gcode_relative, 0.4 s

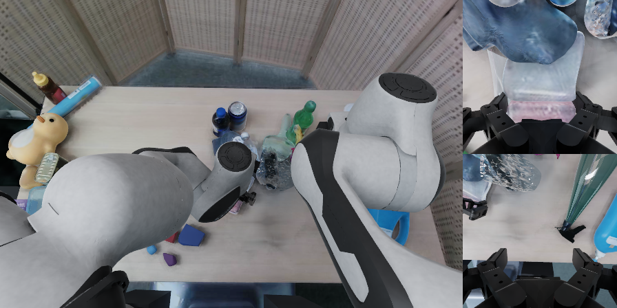R 347 -247 246, -18 0 -98, 5 -100 -1, 85. L 378 -37 22, -2 0 -100, -39 -92 1, 82. Camera 192 -26 854, 36 -1 -93, 3 -100 2

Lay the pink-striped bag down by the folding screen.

T1 G91 G1 X0.1 Y0.1 Z0.4
T2 G91 G1 X0.1 Y-0.1 Z-0.1 A0.0 B0.0 C0.0 S27.8
